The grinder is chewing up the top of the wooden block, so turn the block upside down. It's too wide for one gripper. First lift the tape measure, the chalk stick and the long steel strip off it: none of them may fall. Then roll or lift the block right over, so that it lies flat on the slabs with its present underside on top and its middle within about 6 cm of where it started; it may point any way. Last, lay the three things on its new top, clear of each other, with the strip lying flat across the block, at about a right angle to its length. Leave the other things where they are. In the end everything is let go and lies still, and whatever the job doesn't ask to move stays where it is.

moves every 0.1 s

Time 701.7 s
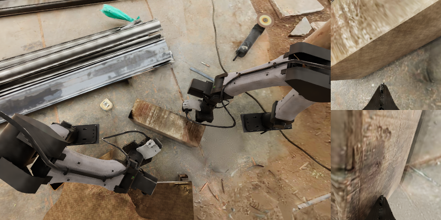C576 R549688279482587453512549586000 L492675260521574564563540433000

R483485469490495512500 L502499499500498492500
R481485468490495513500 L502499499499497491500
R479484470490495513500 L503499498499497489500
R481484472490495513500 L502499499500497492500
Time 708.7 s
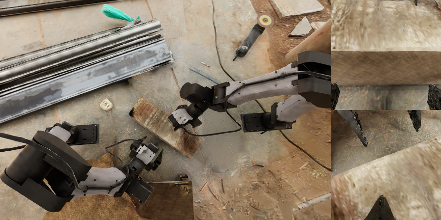C576 R519673270445564446439513578000 L501678256547554569582502442088

R468489505502495517500 L499510507502497501500
R469490505502495516500 L499511507502498501500
R469489505502495517500 L498512508503498502500
R470489506501496516500 L497512508503498502500
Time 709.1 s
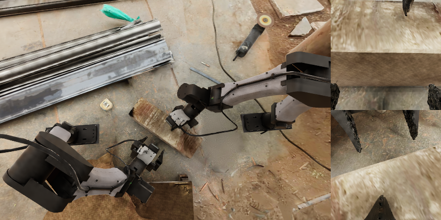C576 R516675270444562445435509576000 L501678256548554570582501443088

R470489506501496516500 L497512508503498502500
R473487506501497514500 L498510507502498502500
R475486507501498513500 L498510507502498502500
R478485507501499512500 L498510507501498502500
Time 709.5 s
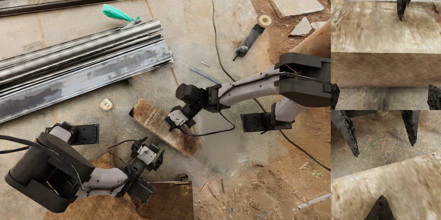C576 R514675269443560443433507574000 L502678256548553570582501443088

R479486507501499511500 L497511507502498502500
R480487507501499510500 L496511507502498502500
R480488507501499510500 L496511507502498502500
R480488507501499510500 L496510507502498502500
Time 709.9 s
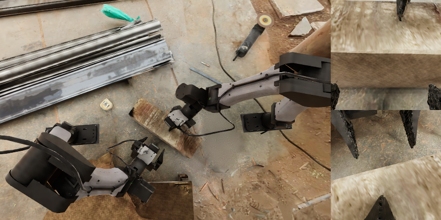C576 R514675269443559443433506574000 L502678256548553570583501444088

R480488507501500510500 L496510507501499503500
R480488507500500510500 L496511507501499503500
R481488507500500509500 L496511507502499503500
R482489507500500509500 L495511507502499503500
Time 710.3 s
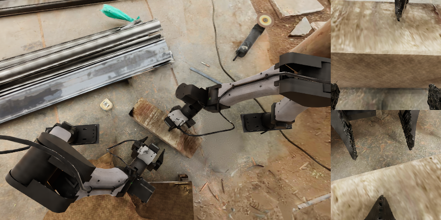C576 R514675269442559443433505574000 L502678256548553570583500444088

R482489507500500509500 L495511507502499503500
R482489507500500509500 L495511507502499504500
R482489507500500509500 L495511507502499504500
R482490507500500508500 L495511507502499504500
R482490507500500508500 L495511507502499504500
R482490507500500508500 L495511507502499504500
R483490507500500508500 L495511507502499504500
R482490507500500508500 L495510506502499504500
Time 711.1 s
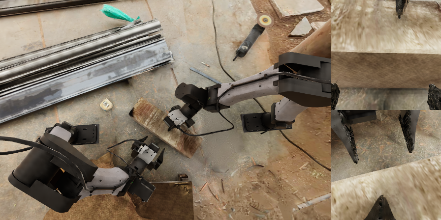C576 R513675270442558443433505574000 L502680257547553571583501444088

R484490506500500508500 L496507504
R486490505501500507500 L498503502
R487491505501500507500 L498502501
R487491505501500506500 L498502501
R487491505501500506500 L498502501
R487491505501500507500 L498502501
R488492505500500506500 L498502501
R488492505500500506500 L498502501
R488495505500499506500 L500501504
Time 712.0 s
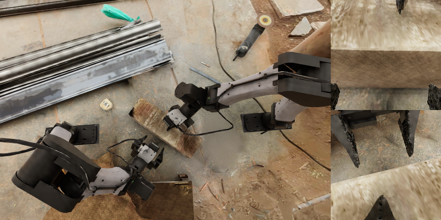C576 R512674270441557443433504574000 L501681258546553572583503445088

R488498505501499506500 L502501506
R488499506501499506500 L503501506500499500500
R488499505501499507500 L504501506
R487498506501499507500 L504501506
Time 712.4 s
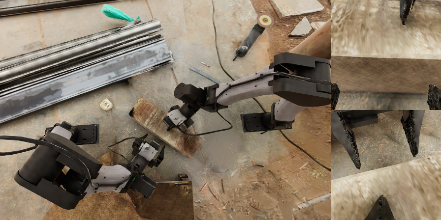C576 R512676270442558443432504573000 L502681260545553572584502446088

R487498505501499507500 L504501505
R488500505501499507500 L504501506
R489503505501500506500 L503502507
R500500500500500500500 L500500500500500500500
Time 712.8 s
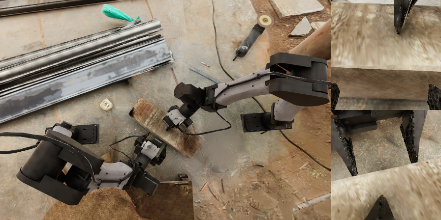C576 R511676270441556441431503572000 L504680262545552572584501446088

R500500500500500500500 L500500500
hold
R500500503
R500500503 L501500501
R500500502 L503500503
R500500502 L503500504
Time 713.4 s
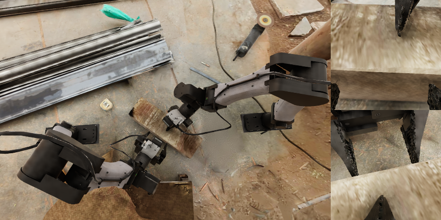C576 R511676270441555441431503572000 L504680262545552573585502447088

R500500502 L505500505
R500500503 L505500506
R500501503 L505501507
R500500502 L500500500500500500500
